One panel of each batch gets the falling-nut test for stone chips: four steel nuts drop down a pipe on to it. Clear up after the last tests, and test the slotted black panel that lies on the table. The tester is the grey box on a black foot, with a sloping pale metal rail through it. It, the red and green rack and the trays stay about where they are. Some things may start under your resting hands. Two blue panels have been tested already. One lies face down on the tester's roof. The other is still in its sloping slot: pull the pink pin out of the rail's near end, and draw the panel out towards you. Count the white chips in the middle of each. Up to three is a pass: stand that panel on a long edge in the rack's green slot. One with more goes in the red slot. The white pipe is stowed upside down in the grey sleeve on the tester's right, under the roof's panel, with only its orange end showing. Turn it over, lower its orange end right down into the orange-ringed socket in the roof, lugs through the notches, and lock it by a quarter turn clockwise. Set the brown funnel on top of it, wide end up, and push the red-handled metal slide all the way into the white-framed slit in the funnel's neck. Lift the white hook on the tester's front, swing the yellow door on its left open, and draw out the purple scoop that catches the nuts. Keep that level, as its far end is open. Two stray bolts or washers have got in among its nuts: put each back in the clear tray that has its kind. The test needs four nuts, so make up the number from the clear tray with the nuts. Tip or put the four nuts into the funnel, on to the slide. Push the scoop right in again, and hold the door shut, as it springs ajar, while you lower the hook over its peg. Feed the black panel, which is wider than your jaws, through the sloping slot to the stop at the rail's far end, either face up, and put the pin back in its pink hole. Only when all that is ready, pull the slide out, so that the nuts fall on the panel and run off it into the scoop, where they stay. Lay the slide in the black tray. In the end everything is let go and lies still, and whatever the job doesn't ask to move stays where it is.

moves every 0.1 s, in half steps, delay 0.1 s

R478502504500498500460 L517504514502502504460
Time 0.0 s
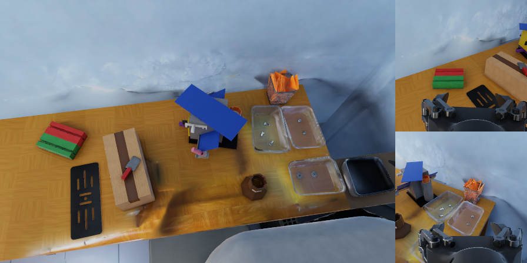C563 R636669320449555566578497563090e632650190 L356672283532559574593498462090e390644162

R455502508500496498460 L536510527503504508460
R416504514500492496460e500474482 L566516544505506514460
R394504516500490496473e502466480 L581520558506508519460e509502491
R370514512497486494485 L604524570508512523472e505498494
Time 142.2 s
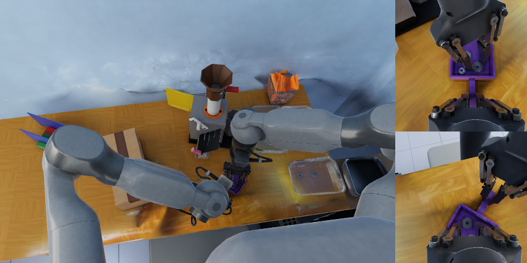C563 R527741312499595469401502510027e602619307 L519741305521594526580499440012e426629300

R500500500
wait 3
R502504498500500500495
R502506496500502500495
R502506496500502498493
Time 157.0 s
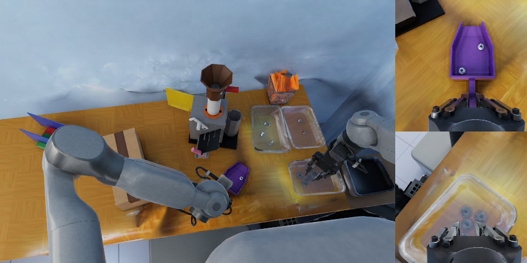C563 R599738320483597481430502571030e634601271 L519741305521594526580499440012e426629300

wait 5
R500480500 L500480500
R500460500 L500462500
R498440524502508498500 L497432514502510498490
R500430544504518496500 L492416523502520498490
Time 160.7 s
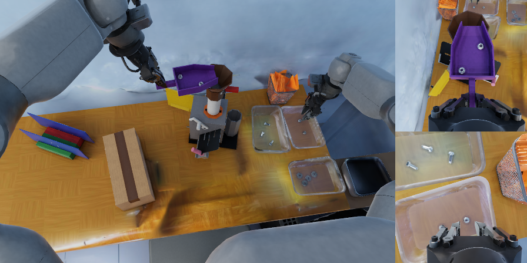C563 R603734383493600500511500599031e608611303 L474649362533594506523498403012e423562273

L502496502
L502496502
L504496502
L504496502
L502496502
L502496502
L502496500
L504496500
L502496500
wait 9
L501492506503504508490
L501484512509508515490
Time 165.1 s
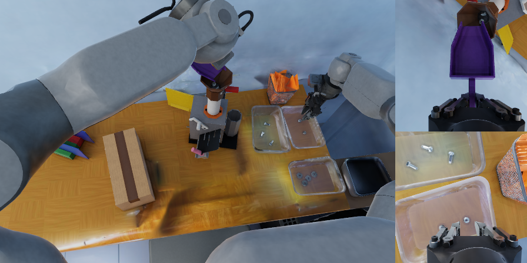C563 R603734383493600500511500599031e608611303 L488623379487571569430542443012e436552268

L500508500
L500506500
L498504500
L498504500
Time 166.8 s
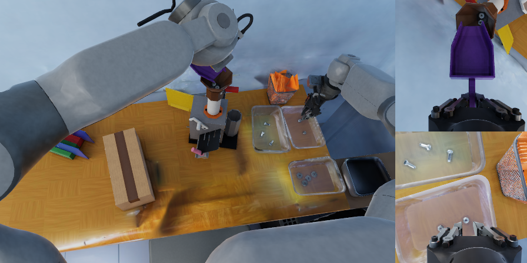C563 R603736384493600500511500599023e607612303 L489624379487571569430542443012e434553269

R498512498
R498514498
R496514500
R496516500
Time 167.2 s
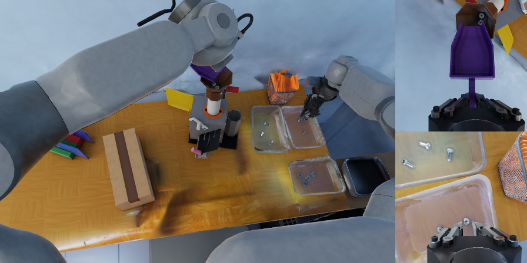C563 R603738384493600500511501599022e606613304 L489624379487571569430542443012e434553269

R498516498
R498512498
R498510498
R498508500
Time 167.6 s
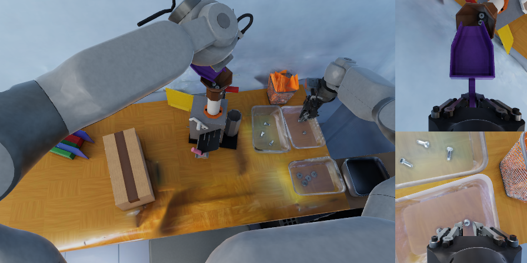C563 R603740384493600500511501599022e606615304 L489624379487571569430542443012e434553269

R498510498
R498510498
R498510498
R500508498
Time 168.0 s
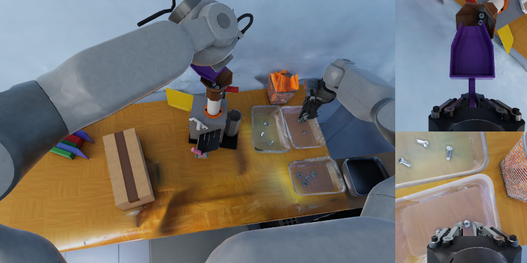C563 R603741384493600500511501599022e605616305 L489624379487571569430542443012e434553269

R500506498
R500500500
hold
hold
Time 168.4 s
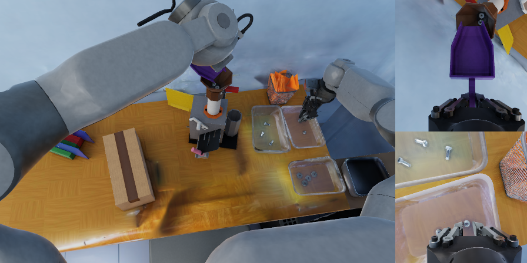C563 R603741384493600500511501599022e605616305 L489624379487571569430542443012e434553269

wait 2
R498504496500500500495
R497504494500500502495
R499502494500500502493
R500502496500500500493
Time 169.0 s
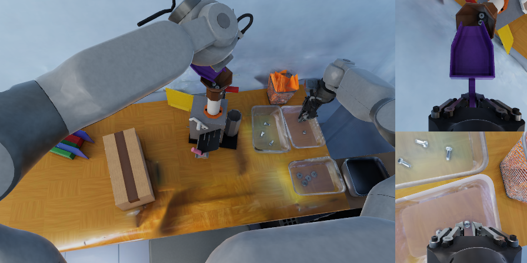C563 R602742384492600500511501599017e605616305 L489624379487571569430542443012e434553269

R500502496500500500493
R500500498500500500494
R500500498500500500495
R502500498500500500495
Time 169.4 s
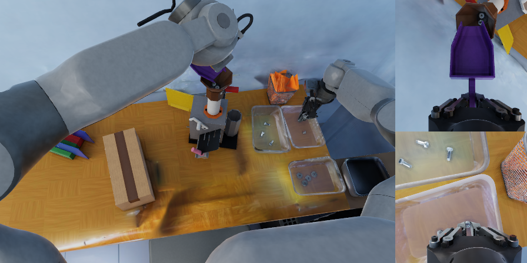C563 R602742384492600500511501599012e606616305 L489624379487571569430542443012e434553269

R502500498500500500495
R502500498500500500506
R502480498 L494502499496492496490
R504458498 L488504497491486491490
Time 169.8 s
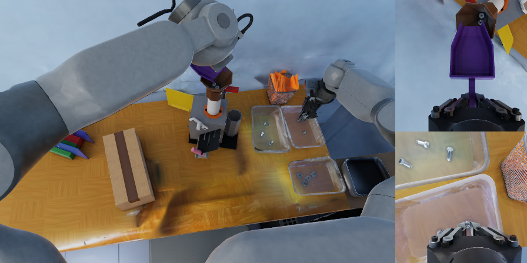C563 R602741383492600500511501599012e606615304 L488624379487572568430542442012e434554269

R504434502 L482506494485478485490
R500422502 L478506494482474480490e481530528
R468412499502500504500 L474506496480472478490e479534532
R438404496503500508500 L472508497480470476490
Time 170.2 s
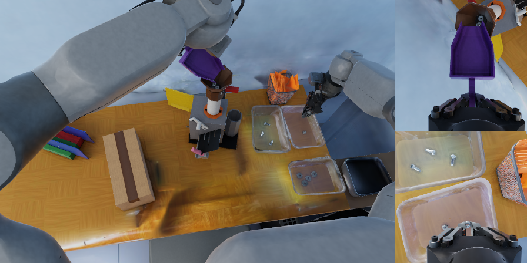C563 R601729382492600500511501599012e608608301 L484626377485581557445541427012e432557272

R418398492503500510500 L445504489472476477490
R412394492503500510500 L417500484464484477490
R408392494503498510500 L396522492466486475490
R408392494503498510500e513460473 L398552497468488475490
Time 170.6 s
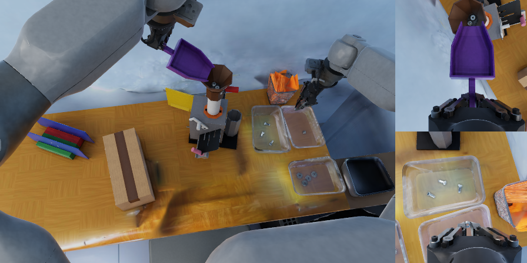C563 R586710380486599500512501599012e611597296 L471627374492593536463531412012e425563276

R408392494503498510500e510464475 L414592498472486475490
R408392494505498512500 L431610508480480476490
R410394492503500512500 L447624507480482478490e470552523
R408392492503500510500 L453626506480486480490e480554526
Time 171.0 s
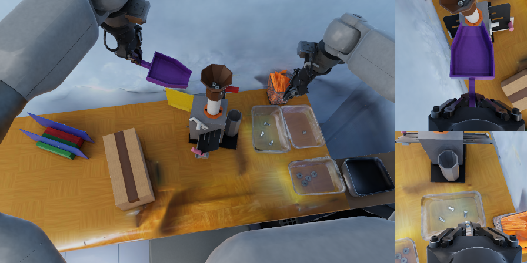C563 R569690378478598501512501599012e612589292 L455645375506598519477520405012e414575280

R408394492503498510500 L461624508484490482490
R406392491503498510500 L473630510484492482490
R410394492503498508500e469446489 L491632507486496483490
R408394492505498509500e463442489 L501632510485498485490
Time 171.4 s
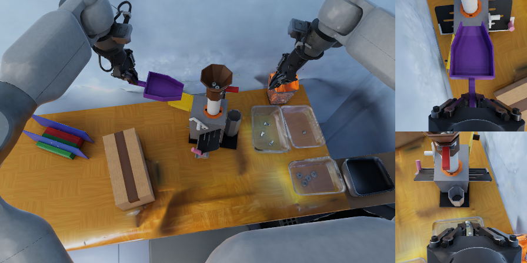C563 R551670376471596502512501599012e609581290 L449671377517598508485511402012e411588286

R411396490505498509500 L505630509485500485490
R411398490503498508500 L509630511487500485490
R397424488501496506500 L511628509489500487490
R382448489502496504500e431456508 L513624509489500487490
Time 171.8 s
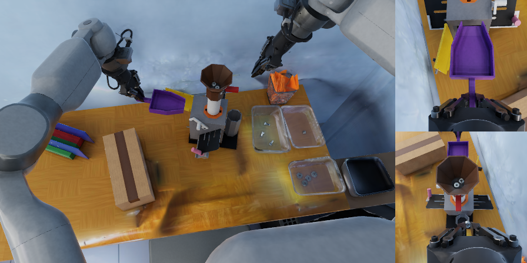C563 R533651374465593503511501599012e602572289 L449698378528596499486503401012e414606294

R393488488502494502500e431462510 L528602507493500491490
R414512492502494498500 L534582501
R446536495 L534568499
R464552495 L526570496
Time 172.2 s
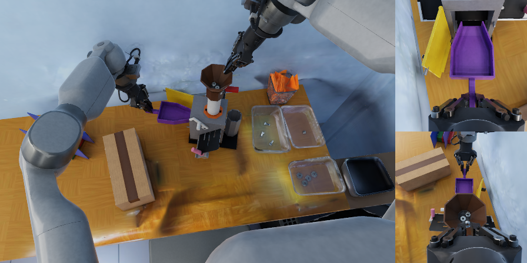C563 R514648372462593504509500600012e591567291 L454718379532595495486499401012e421620299

R480552496e473496508 L525568494
R482546496e470488503 L529562495
R496526500 L529548495
R500508498 L528538497
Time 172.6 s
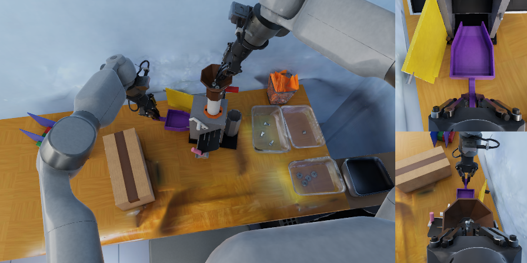C563 R509657372462593503508500600012e587567293 L459731378532595495486499401012e424628300

L518518500
Re488490495 L508504501
Re488490495
hold
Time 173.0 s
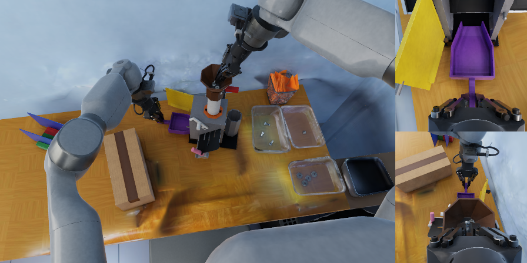C563 R509657372462593502508501600012e586566293 L462735378532595495486499401012e427630300

hold
hold
hold
R500500500500500500514
R500500500500500500507
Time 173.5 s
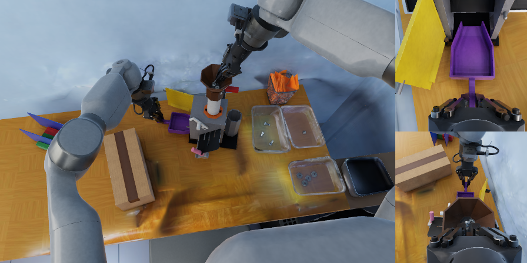C563 R509657372463593503508500600013e585566292 L462734378532595495486499401012e427630300

hold
hold
hold
hold
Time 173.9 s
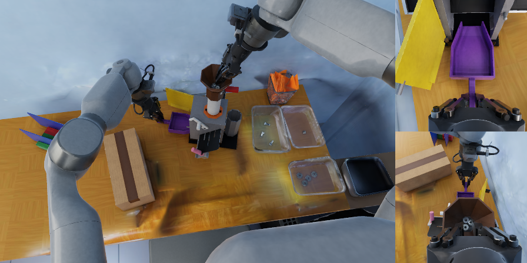C563 R509657372463593503508500600019e585566292 L462734378532595495486499401012e427630300

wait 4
L504502498500502502490
L508504499499502506490
L510504499501500508490
L510504497501500508490
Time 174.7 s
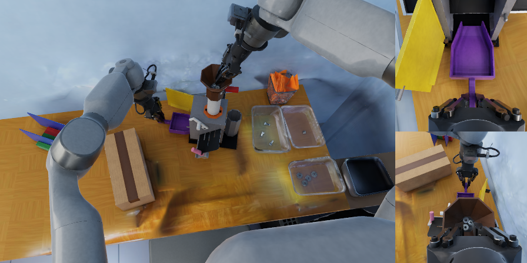C563 R509657372463593503508500600019e585566292 L463734378530595495485499401012e428630301

L509506495499502506490
L509506495
L509506495
L509506495
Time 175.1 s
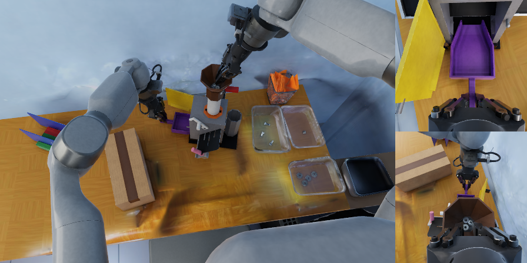C563 R509657372463593503508500600019e585566292 L465734378527596495485499401012e429628301

L511504495
L512504495
L512502495
L512502497
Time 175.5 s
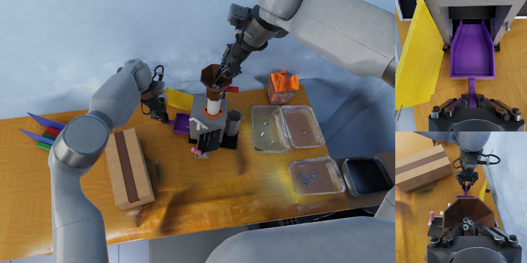C563 R509657372463593503508500600019e585566292 L467735377527596495485499401012e430628302

L514502497
L512502497
L512502497
L514502497
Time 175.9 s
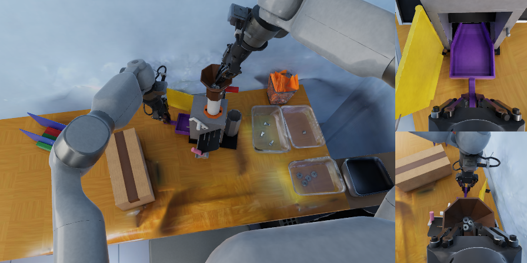C563 R509657372463593503508500600019e585566292 L469735377526596495485499401012e430628302

L514502497
L514502495
L514500495e492504497
L514500495
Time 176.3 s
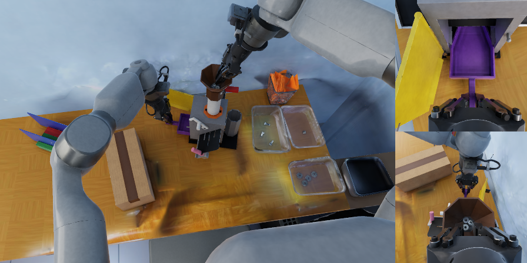C563 R509657372463593503508500600019e585566292 L471735377526596495485499401012e431628302

L514502495
L512504495
L514504495
L516504495
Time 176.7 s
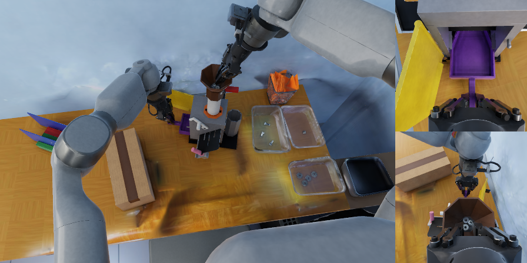C563 R509657372463593503508500600019e585566292 L473735376526596495485499401012e431628302

L514502495
L514502495
L514502495
L516502495
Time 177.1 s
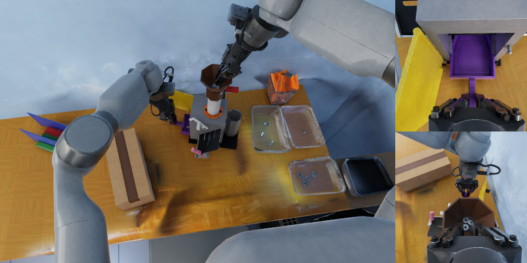C563 R509657372463593503508500600019e585566292 L475735376526596495485499401012e431628302

L516502495
L516502495
L514502495
L514500495
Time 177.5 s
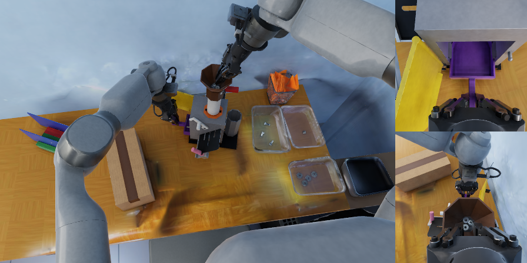C563 R509657372463593503508500600019e585566292 L477735376526596495485499401012e432628302

L516500495
L518500496
L516502495e496508498
L514502495e494508497
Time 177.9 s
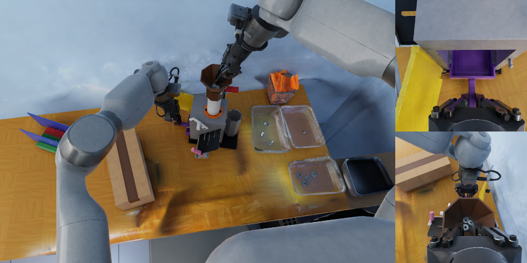C563 R509657372463593503508500600019e585566292 L480735375526596495485499401012e433628302

L517502494
L512502495
L512502495
L514502495
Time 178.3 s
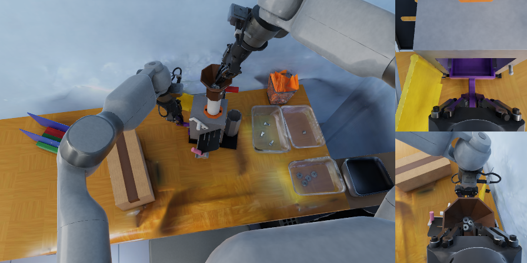C563 R509657372463593503508500600019e585566292 L482735375526596495485499401012e433629302

L514502495
L514502495
L514502495
L514502495
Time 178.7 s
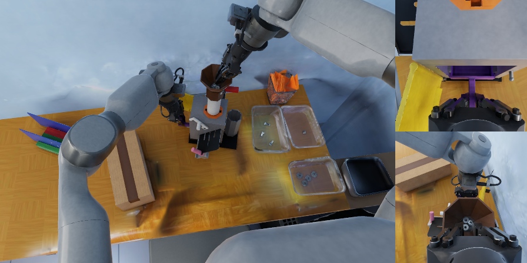C563 R509657372463593503508500600019e585566292 L484735375526596495485499401012e434629303

L516502495
L514502495
L514502495
L514502495
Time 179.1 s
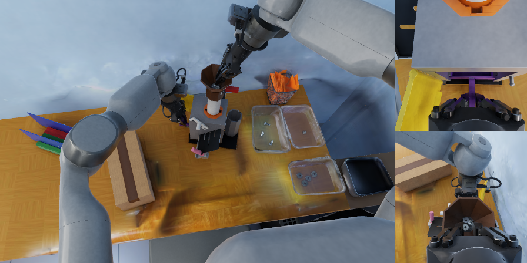C563 R509657372463593503508500600019e585566292 L485735375526596495485499401012e434629303

L514502495
L500500500500500500490
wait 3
L502500500500500500514
L502500500500500500511
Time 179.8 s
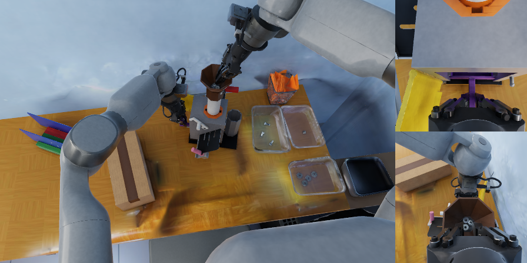C563 R509657372463593503508500600019e585566292 L485735375526597495485499401012e434629303

L502500500500500500509
hold
hold
hold
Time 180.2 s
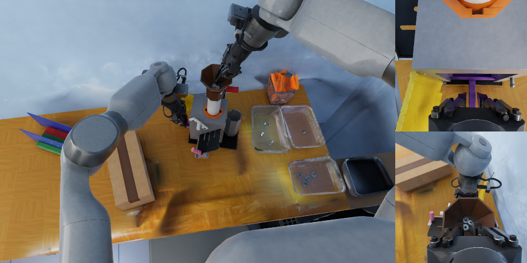C563 R509657372463593503508500600019e585566292 L485735375526597495485499401022e434628303

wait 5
R508478501 L494480499
R516456499 L488458501
R545438510504494496500 L478422504504492496500
R569434518507488493500e494472475 L476400502507482493500
R606464532509478487500e499488488 L478386496511468487500
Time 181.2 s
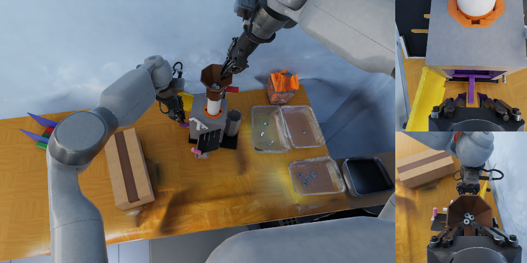C563 R514649371464593501503500600019e585564290 L482724375527596497490500400022e427622301

R631498540512466479500 L487386489516458483500
R630546528508470479500 L491410489514454483500e393472440
R619578515504476480500 L501432494510454483500e422492451
R610598502502478482500 L510458505506454482500
